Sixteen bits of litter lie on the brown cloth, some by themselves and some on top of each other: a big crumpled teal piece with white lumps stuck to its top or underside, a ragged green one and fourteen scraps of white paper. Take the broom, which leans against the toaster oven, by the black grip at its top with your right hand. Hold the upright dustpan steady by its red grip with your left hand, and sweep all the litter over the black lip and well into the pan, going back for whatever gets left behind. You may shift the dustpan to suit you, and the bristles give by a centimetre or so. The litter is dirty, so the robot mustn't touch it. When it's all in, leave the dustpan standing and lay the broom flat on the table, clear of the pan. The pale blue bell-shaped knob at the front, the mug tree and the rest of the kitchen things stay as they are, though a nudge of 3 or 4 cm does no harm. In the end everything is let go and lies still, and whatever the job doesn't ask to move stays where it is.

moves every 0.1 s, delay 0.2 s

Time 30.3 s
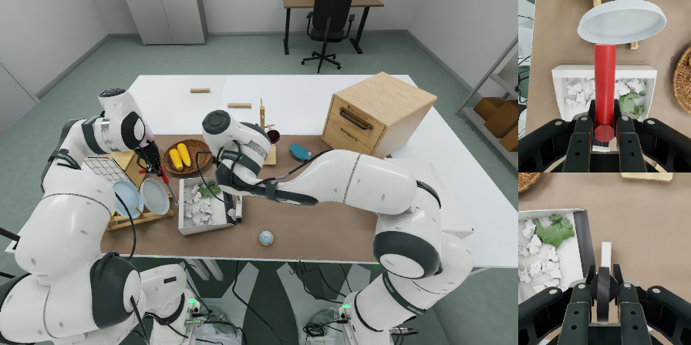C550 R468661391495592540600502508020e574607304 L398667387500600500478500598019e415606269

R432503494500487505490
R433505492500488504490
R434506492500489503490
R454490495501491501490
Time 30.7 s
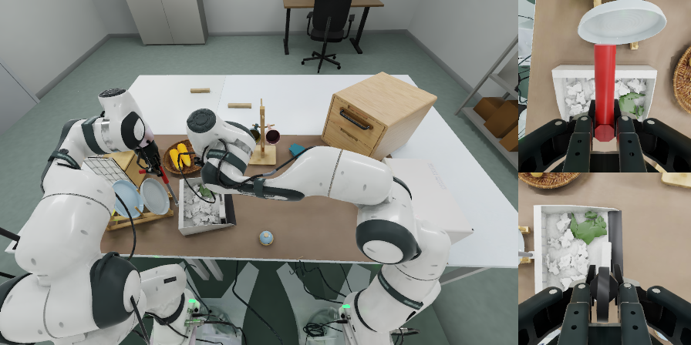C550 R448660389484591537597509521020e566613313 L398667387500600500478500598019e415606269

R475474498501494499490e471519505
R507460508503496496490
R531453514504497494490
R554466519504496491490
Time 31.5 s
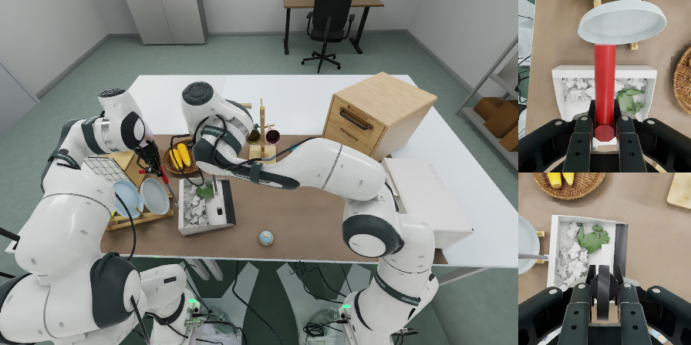C550 R452645396483591537596507528020e564615315 L398667387500600500478500598019e415606269

R607510532504491494490
R607510533504489495490
R605510534504487497490
R602510537504485497490
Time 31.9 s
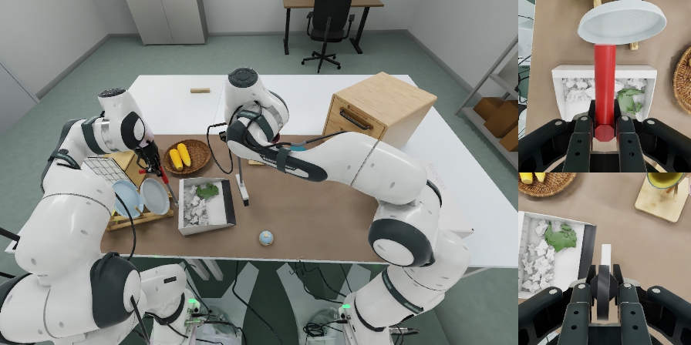C550 R482644409483592535593504537020e579606306 L398667387500600500478500598019e415606269

R598509539504483498490
R592508543503482498490
R587507546503481499490
R580506552503480499490
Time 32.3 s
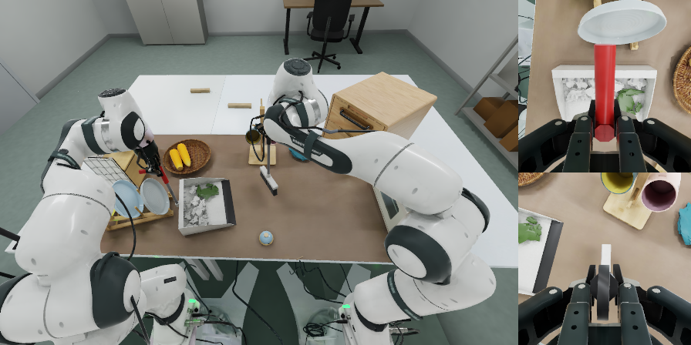C550 R508645421480592534588502548020e586603298 L398667387500600500478500598019e415606269

R574505556503479499490
R562506558505478496490
R551505559506478494490
R540506558507478492490
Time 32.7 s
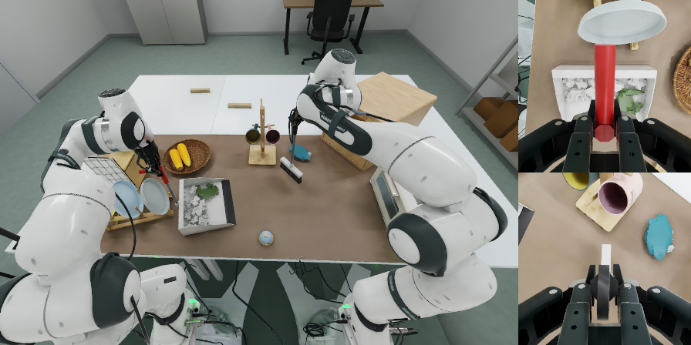C550 R535645436475591532578499563020e590603301 L398667387500600500478500598019e415606269

R533506557508479491490
R529507560510481490490
R528508564511483490490
R526508573511486490490
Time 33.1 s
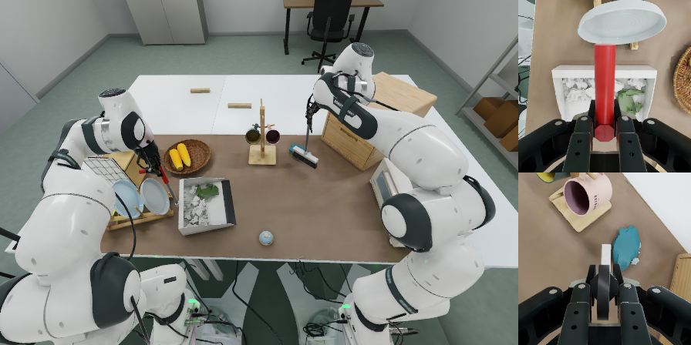C550 R550647452474590535564489576020e592606312 L398667387500600500478500598019e415606269

R524509580510488491490e493541567
R518523578508492493490e491545567
R511537573505494494490
R499543552503495496490
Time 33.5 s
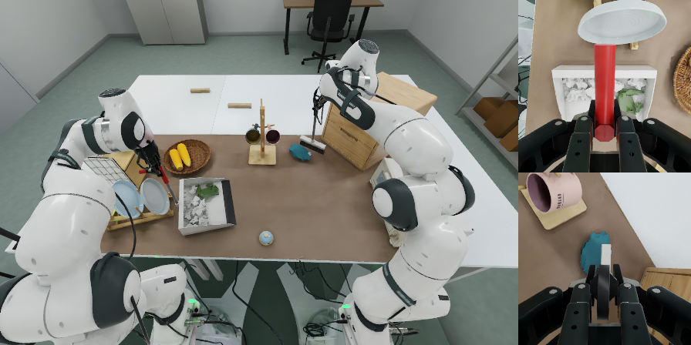C550 R561648470476589540554478581020e593613325 L398667387500600500478500598019e415606269

R493541535502496497490
R491525520503497497490
R492510510503497497490
R493501504503497497490
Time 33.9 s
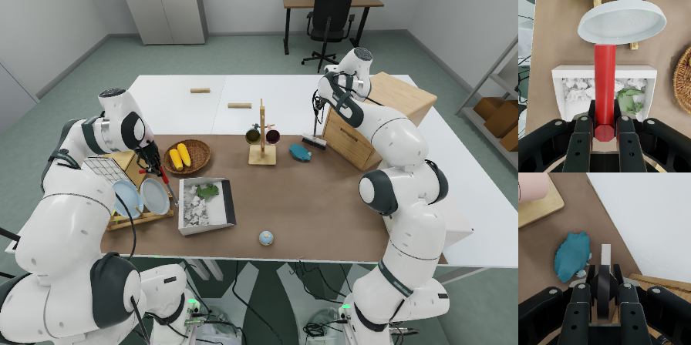C550 R564660484477588540552476582020e593622338 L398667387500600500478500598019e415606269

R494498502502497497490
R495500501502498497490
R495502501501498497490
R495503501501498497490
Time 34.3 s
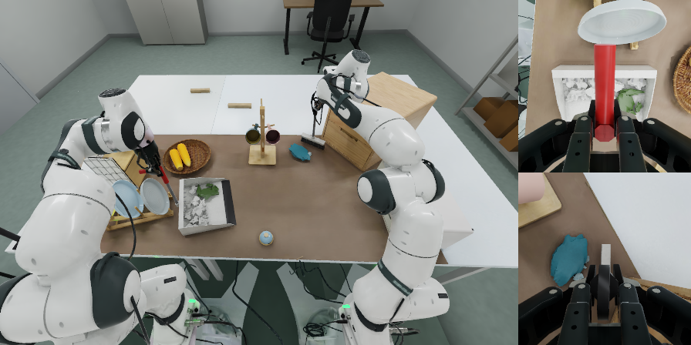C550 R564661486477588541551475582020e593624339 L398667387500600500478500598019e415606269

R497503501
R499502501
R501502502
R502502501
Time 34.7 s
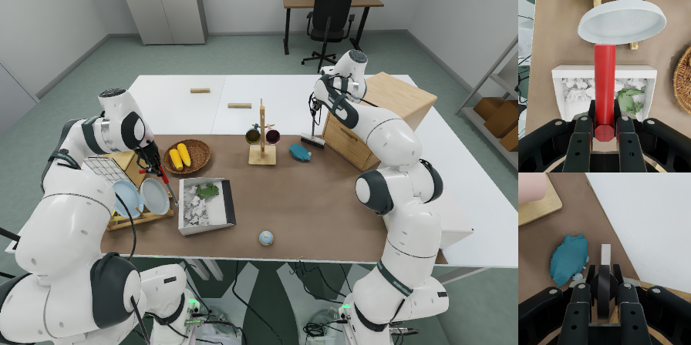C550 R562661486478588541549473583020e592624339 L398667387500600500478500598019e415606269

R502501501
hold
hold
hold
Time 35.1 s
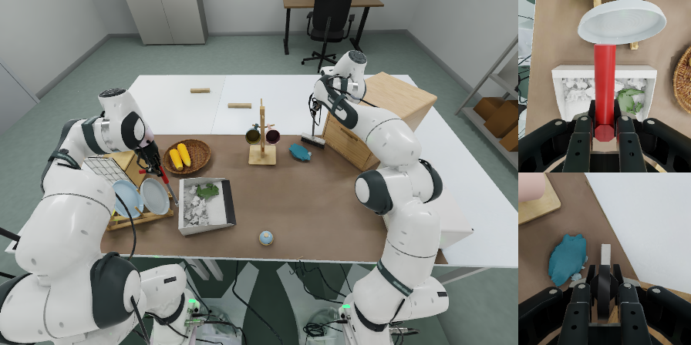C550 R562662486478588542549473583020e591624340 L398667387500600500478500598019e415606269

R499505494500499500490 L500498500
R497511488499498501490 L500497500
R490509471497495502490 L505497502
R483504452494492504490 L509497503
R475497436491494506490 L522498507
R470494425488497508490 L533498511500501500490
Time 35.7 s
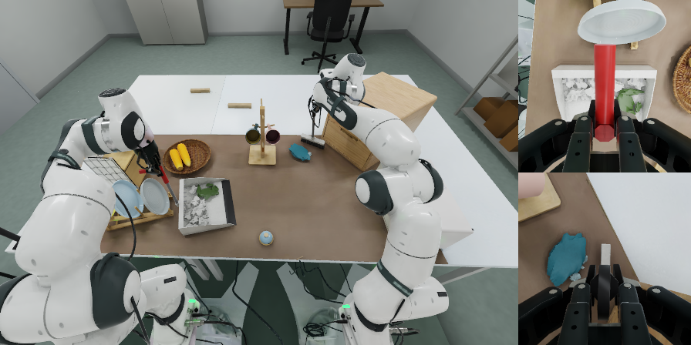C550 R562664486478588542547472584020e591622338 L398666387500600500479500598019e415606269

R468496421486506509490 L544498514
R467499421484513509490 L549499517499501500490
R467501424485522509490 L549499518
R465502425485528510490 L547500519
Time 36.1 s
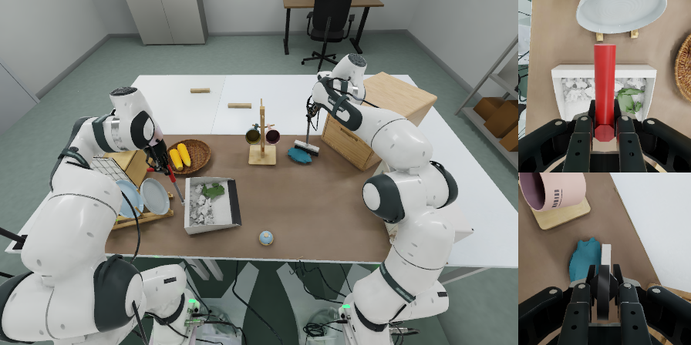C550 R552662470472590534549483586020e591614328 L409666388499600501481499598019e416606269

R458503424488531509490 L536501517
R453504424491532507490 L527502515
R446506424494529504490 L515503512
R442505426497525501490 L508503510
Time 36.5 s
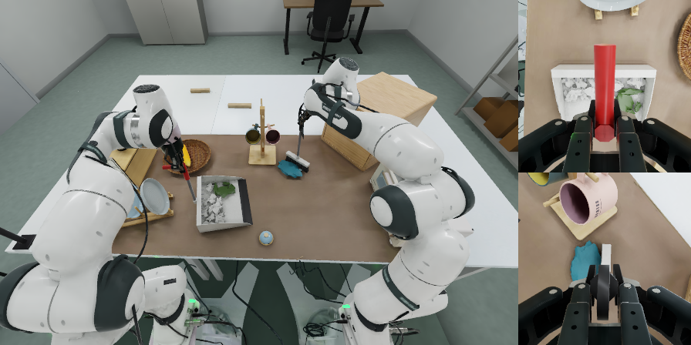C550 R541661455472590532568496573020e589609317 L420666391499600501483499599019e416606271

R438505430498520500490 L504503509
R437505435499517500490 L503502508
R438505442499513500490 L503502508
R439505448499511500490 L503502508
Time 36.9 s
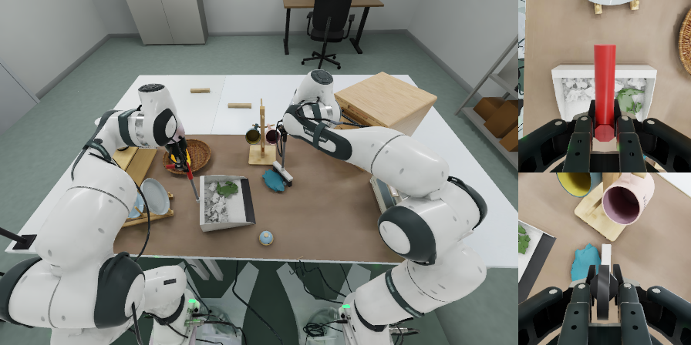C550 R520661437477591535583500556020e587605305 L423666392499600500483500599019e416606272

R442504454499508500490 L503502508
R444504459499507500490 L502502507
R445503462499510500490 L501501506
R444502465499513500490 L500500504
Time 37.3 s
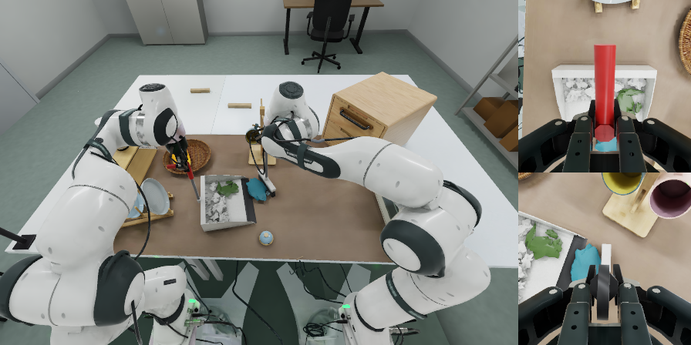C550 R499661423479591537587500549020e584604301 L423666392500600500482500598019e416605273

R443501469498517501490
R442500471496519502490
R443500475496520502490 L498499498
R442501478496521503490 L498499498
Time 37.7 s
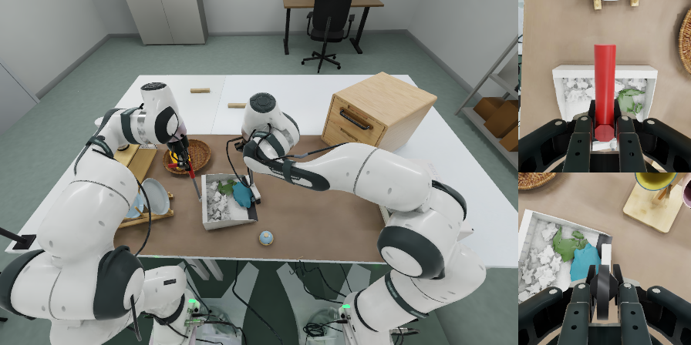C550 R482661412482590540592500540020e580605302 L424667394500600499481501598019e415605275

R456493486496517502490 L498499498
R470485493497513501490 L498499498
R500466503497509499490 L498499498
R523450509498506497490 L498499498
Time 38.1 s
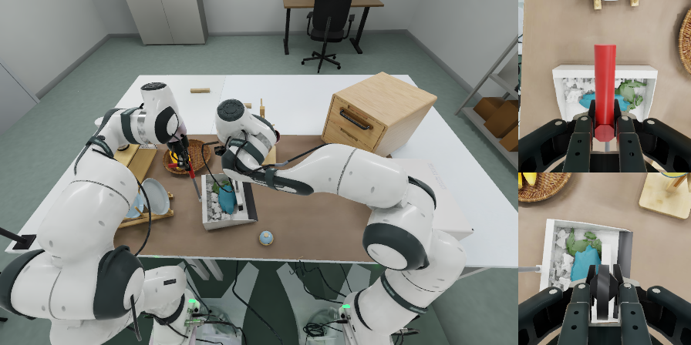C550 R466660405486590541597504524020e573609307 L424667394500600499481501598019e415605275

R553456517499504496490 L498499498
R574468522499502496490 L498499498
R591485528499499496490 L498499498
R600497528498497497490 L498500498
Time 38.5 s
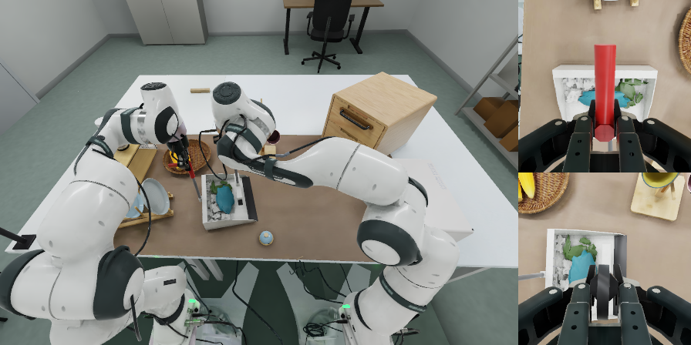C550 R471649409489590542598502521020e572609309 L424667394500600499481501598019e415605275

R600502531498492498490 L498501499
R597504533498488499490 L498501499
R592505537498484500490 L499502499
R587505541499481500490 L499502499
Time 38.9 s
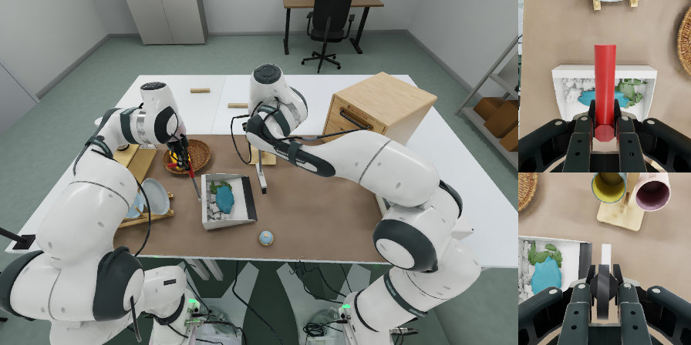C550 R499645422490591541597499525020e581605304 L424666394500600500481500598019e415605275

R581504546499480501490 L500502499
R575503550499479501490 L500502499
R571502553499480502490
R568501558499481502490
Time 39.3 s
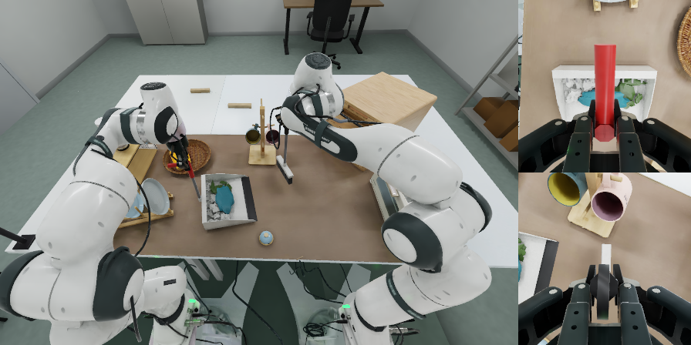C550 R527646437484591538591498542020e587604304 L423666394500600500481500598019e415605275

R563502558498484502490
R561504555498487502490
R542509540497491502490e500518541
R525513527497494502490e498514529
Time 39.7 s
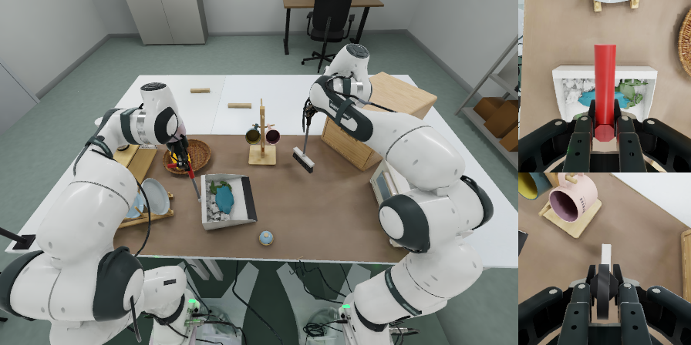C550 R552647453478591536583497556020e591606311 L423667394500600499481501598019e415605275

R505509512497496502490
R492504502497497502490
R489498497498498502490
R491496495498498502490
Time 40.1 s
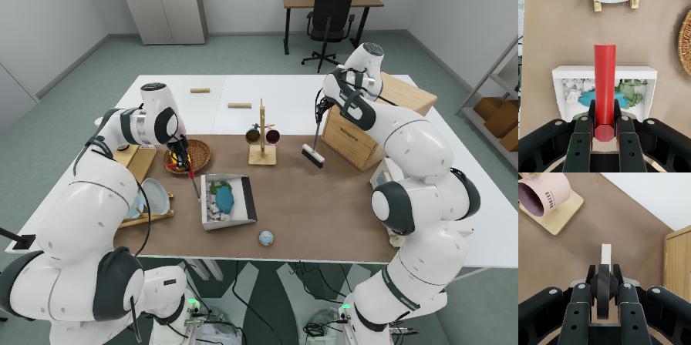C550 R564652463477591535580497560020e592610320 L423667393499600499481500598019e415605275

R494496495498499502490
R495497495497499502490
R496498495497499502490
R497499497
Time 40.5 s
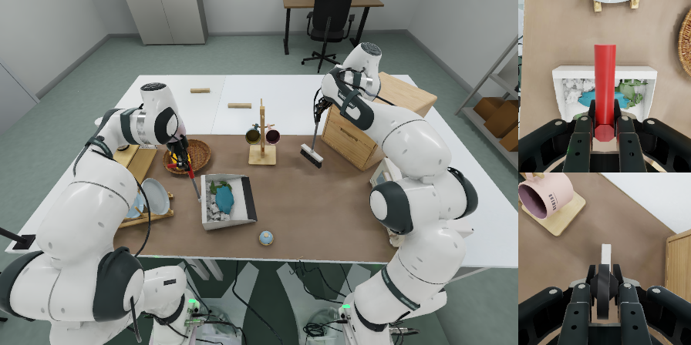C550 R563651462476591534579498561020e591610320 L423667393499600499481500598019e415605275

R498500500
R499502501
R499502501
hold
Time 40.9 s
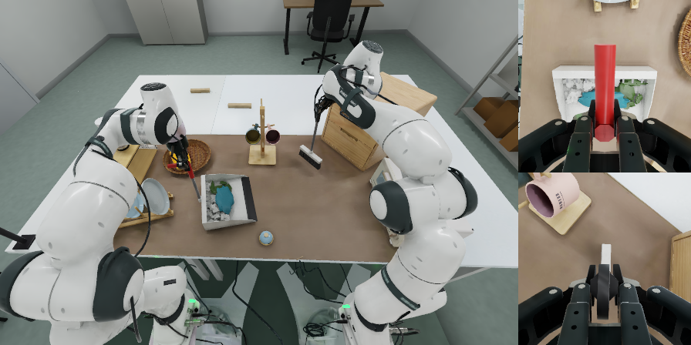C550 R562650461475591532579500561020e591610321 L423667393499600500481500598019e415605275

hold
hold
hold
hold
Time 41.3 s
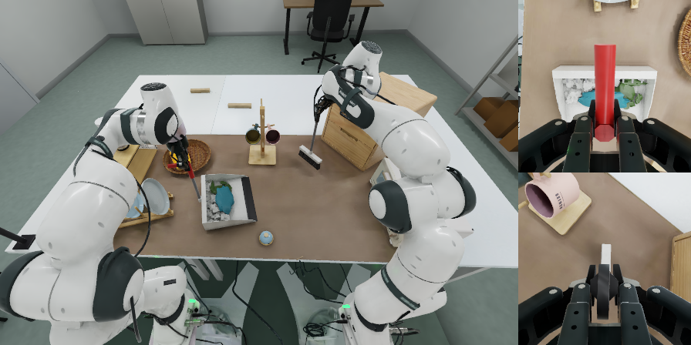C550 R561651461475591532579500562020e591610321 L423667393499600500481500598019e415605275

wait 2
R494499494503499497490 L500500500500501500540
R487499488506499494490 L500500500500501500540
R478504480512490484490 L500500500500501500540
R475510473517482475490 L500500499500500499531
R480522473517472469490 L500501499500500499518
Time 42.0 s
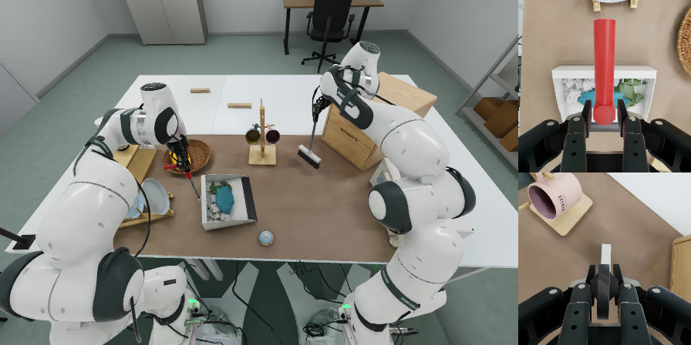C550 R559651461476591533578497563020e590610320 L424666394499600500481500598037e415605274

R488532475515464466490
R497541481510461464490 L500493500
R502546486507460462490 L500484500
R494548483505460461490 L499464500
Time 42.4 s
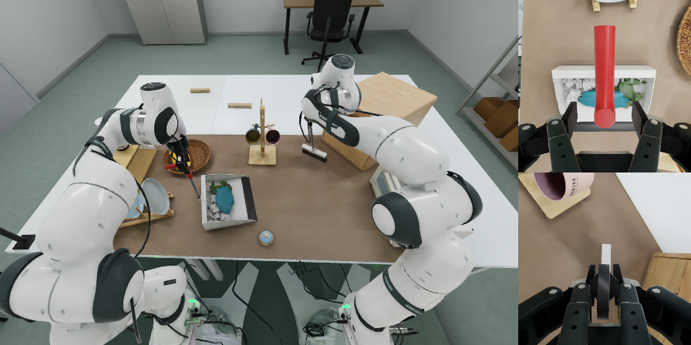C550 R551656456492591541553469579020e588607313 L424666394499600500482500598062e416605274

R484548479504461460490 L499448499
R468551470505463468490 L498446497
R457554464505465475490 L497452497
R458557464507470487490 L496470498496499500500
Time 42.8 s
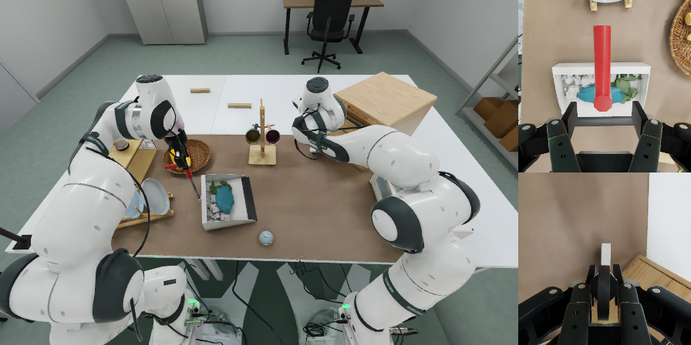C550 R548673451513589543501456590020e586606311 L424655394500600503482497598062e415605274

R465562464507475494490 L496484500496499500500
R477563469508481500490 L495494501495499500500
R484561472510485502490 L494499502495499500500
R488556475513490505490 L494499501496499500500
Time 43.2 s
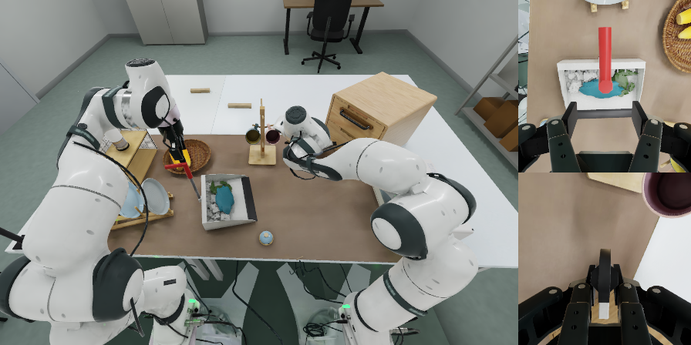C550 R535686446510586551475453585020e585606309 L425648393500600504483496598062e415605275

R489552477515493507490 L494499500496498501500
R490547480516495508490 L495498500497499501500
R491537483511496507490 L496498500
R489534485510497507490 L498499501
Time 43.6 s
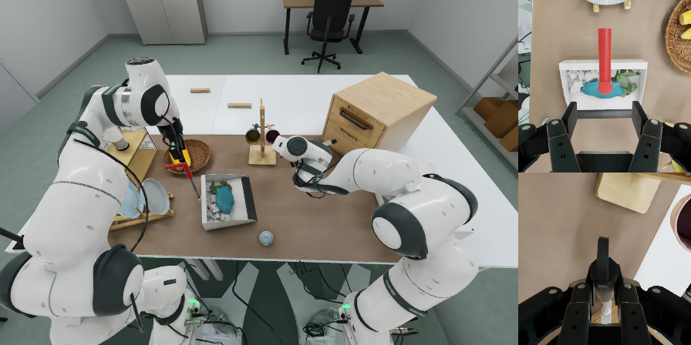C550 R532701442504577563469441574020e585606309 L424648393501600501482499598062e415605276

R489527486507497506490
R488530487509498505490
R488526488508497505490
R487533489511497505490
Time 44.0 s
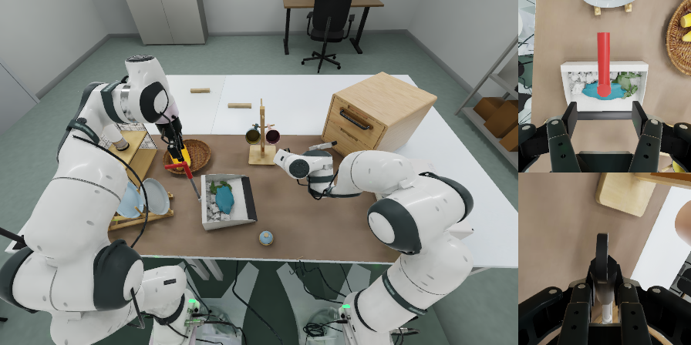C550 R532709440500569572471431566020e584607312 L423648394500600500482500598062e414605278

R488539492514498504490
R488545493518499503490
R487547493518499502490
R486547491517498501490
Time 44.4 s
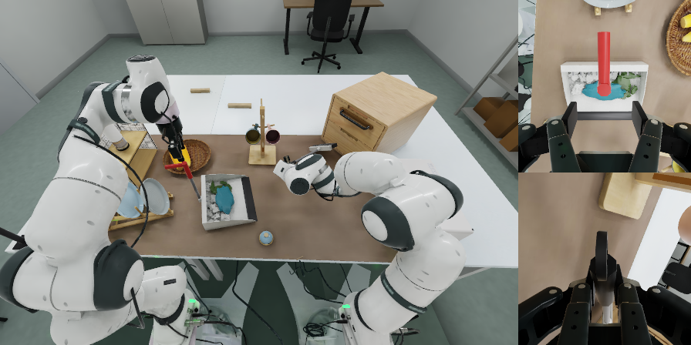C550 R531716439499559581472422556020e581609315 L424648394500600500482500598062e414605278

R487539489513497500490
R490532488510497499490
R492521488505497500490
R493513488502496500490
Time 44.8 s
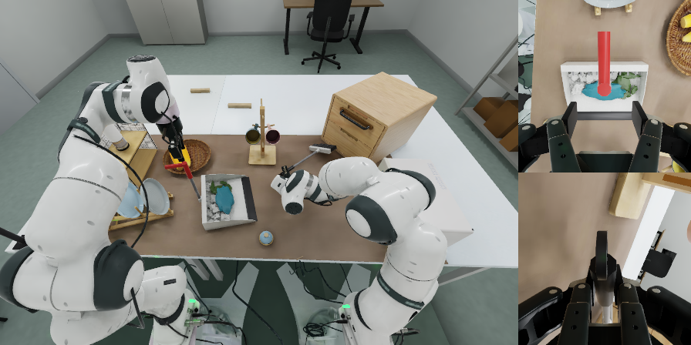C550 R530728440501543590472413541020e574614320 L424648394500600500482500598062e414605278

R494506488500496501516
R495501488499496501516
R493501490495496498525
R490501493490496494515
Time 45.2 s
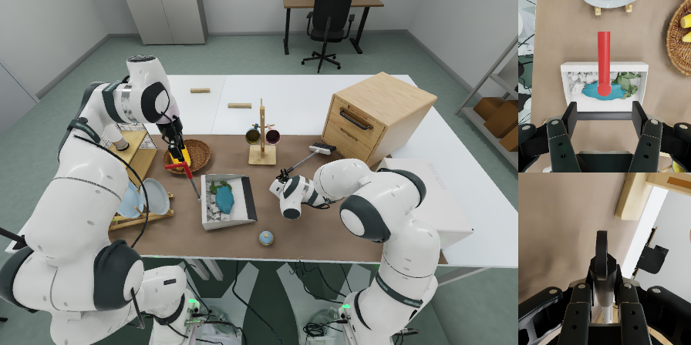C550 R529731441502539592471412538024e572616322 L424648394500600500482500598062e414605278

R488503495480497487509
R490504496476498484500
R489503497476497485500
R489504496476496485500
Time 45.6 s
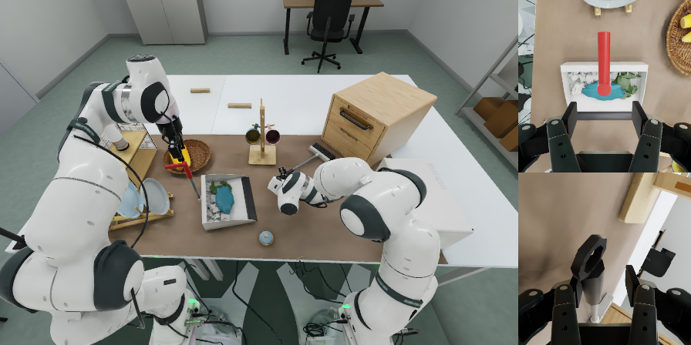C550 R528730441506547588465418546044e572616322 L424648394500600500482500598062e415605278

R490507494479495487500
R490510494478495486500
R490512493481495489500
R489495489482495490500
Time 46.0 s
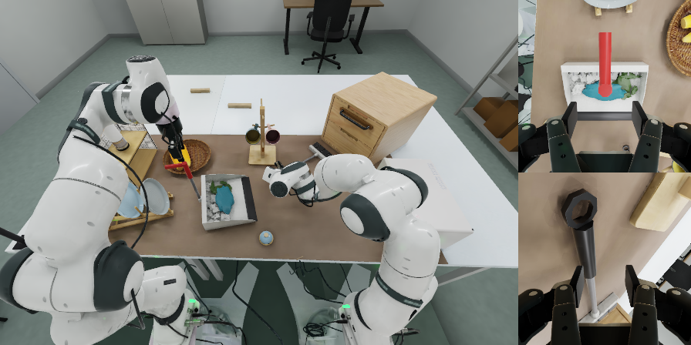C550 R527729443515564576455436563044e573616323 L424648393500600500482500598062e415605278

R488477486484496490500
R489455483489496493500
R490438480494497496500
R494441479497497498500
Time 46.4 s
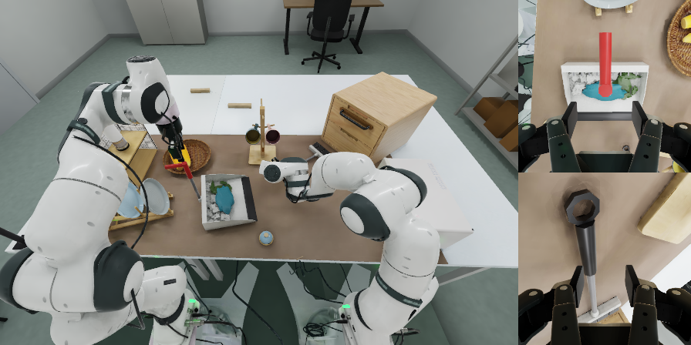C550 R525726443521574564449453572044e573615322 L424648393500600500482500598062e415605278

R498451478498497499500
R500473480498497499500
R501491482497498499500
R502503484497498499500
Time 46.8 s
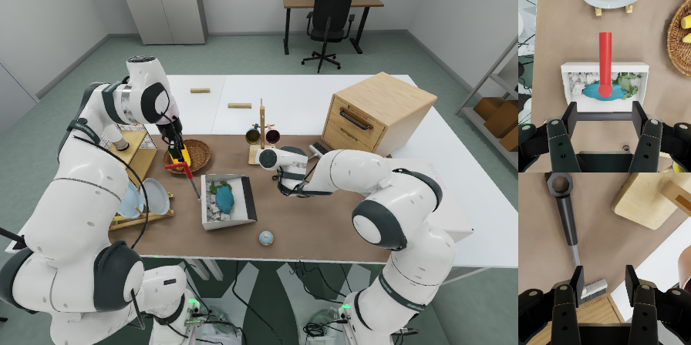C550 R523706441522575563447455572044e576611316 L424648393500600500482500598062e415605278

R501508485497498499500
R501507486
R500506486
R500504488
